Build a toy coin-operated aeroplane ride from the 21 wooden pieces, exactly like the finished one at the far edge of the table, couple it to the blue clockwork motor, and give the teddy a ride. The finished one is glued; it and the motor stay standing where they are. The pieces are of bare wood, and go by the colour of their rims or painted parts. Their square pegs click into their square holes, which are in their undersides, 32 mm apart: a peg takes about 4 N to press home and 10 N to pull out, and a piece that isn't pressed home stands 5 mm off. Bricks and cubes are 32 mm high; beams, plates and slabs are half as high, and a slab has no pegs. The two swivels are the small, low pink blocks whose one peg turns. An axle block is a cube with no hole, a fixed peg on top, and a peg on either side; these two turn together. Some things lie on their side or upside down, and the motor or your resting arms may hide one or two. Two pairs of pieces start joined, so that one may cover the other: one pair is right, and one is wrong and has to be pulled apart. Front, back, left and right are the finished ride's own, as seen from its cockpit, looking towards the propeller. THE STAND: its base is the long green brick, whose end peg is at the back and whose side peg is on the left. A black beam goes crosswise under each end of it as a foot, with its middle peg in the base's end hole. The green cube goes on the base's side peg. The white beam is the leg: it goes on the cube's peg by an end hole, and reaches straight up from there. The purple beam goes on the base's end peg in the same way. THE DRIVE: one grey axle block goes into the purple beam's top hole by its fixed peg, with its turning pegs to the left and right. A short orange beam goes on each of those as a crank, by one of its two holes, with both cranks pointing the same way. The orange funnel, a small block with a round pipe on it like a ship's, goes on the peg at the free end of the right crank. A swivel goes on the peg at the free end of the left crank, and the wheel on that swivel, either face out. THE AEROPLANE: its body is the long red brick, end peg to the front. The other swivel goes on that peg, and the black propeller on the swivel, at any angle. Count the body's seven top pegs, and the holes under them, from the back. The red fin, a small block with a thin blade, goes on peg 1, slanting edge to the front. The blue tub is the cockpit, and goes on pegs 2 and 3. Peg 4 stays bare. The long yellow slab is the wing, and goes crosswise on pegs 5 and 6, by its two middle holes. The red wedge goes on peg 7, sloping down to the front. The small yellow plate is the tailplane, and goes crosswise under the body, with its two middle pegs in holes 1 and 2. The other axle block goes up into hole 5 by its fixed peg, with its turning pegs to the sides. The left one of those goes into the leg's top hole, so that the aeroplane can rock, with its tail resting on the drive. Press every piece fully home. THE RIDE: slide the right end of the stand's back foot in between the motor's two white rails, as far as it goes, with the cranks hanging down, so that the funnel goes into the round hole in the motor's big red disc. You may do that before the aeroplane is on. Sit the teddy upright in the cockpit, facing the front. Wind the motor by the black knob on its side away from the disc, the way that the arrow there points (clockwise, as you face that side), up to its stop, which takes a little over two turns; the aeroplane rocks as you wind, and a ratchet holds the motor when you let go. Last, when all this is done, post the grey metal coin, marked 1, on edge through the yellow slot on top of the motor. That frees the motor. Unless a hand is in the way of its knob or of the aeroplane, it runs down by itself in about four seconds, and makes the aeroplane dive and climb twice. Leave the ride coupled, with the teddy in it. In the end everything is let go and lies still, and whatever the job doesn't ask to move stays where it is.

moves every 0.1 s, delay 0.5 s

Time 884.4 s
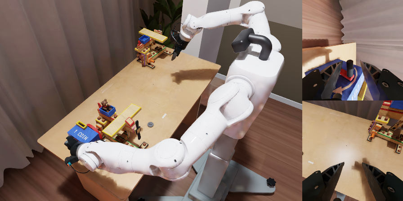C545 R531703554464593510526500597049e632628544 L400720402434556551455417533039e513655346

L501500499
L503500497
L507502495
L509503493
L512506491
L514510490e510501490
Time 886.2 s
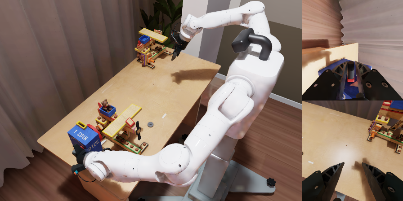C545 R531703554464593510526500597049e632628544 L406725397432552552458415531017e517656342

hold
L503500500498500498490
L504500500497500496490
L504501500498500498490
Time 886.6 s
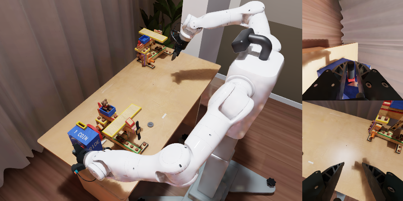C545 R531703554464593510526500597049e632628544 L406724397433552552458415531017e517655341

L502501500
L502503500
L503506499
L503506499e504508499
L504506499e504509499
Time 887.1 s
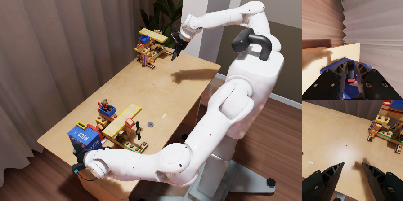C545 R531703554464593510526500597049e632628544 L407725396434556550455417533017e517654341

L503506499
L503505500
L502503500
L501503500
